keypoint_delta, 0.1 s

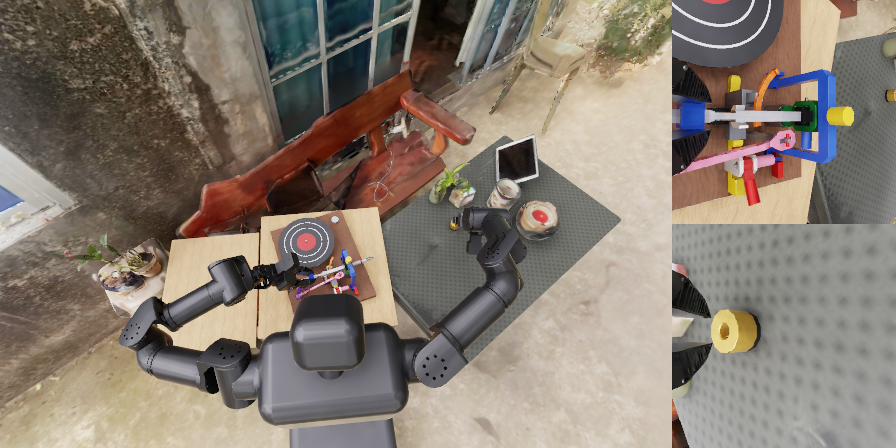R 490 1230 697, 2 86 51, -100 0 4, 20. L -116 1158 424, 67 70 24, 32 2 -95, 22. Camera 1300, -2 87 49, 100 2 0

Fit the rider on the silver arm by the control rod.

R500500500504500500495500500 L500500499505500489495500515
